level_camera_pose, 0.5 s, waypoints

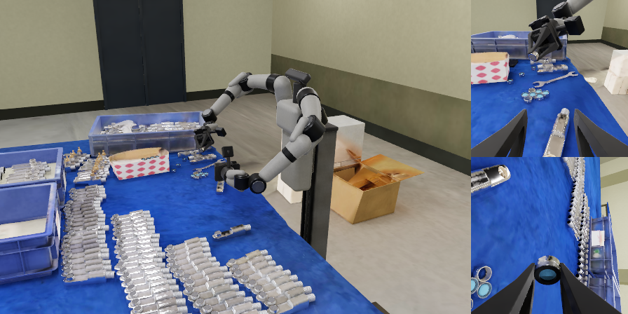R -158 640 1863, -10 41 -91, -38 -86 -34, 23. L -56 638 1654, -28 0 96, 96 1 28, 44. Camera 787, 0 34 94, 100 0 0
R460660716490541409462414466023 L486659664472500596596501528044

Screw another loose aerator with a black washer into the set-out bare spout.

R476660690520506402496400493011 L484659669472500596596501528045
